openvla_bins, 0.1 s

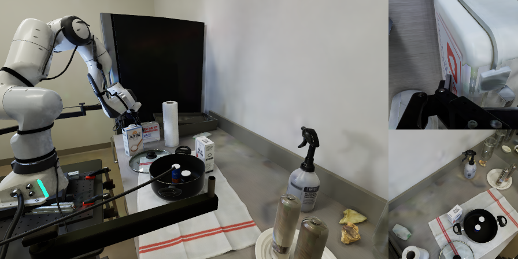R -349 -7 1308, 31 70 64, -41 -51 76, 83. Camera 564, 0 -93 -36

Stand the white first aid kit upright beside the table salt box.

128 127 129 128 127 128 255
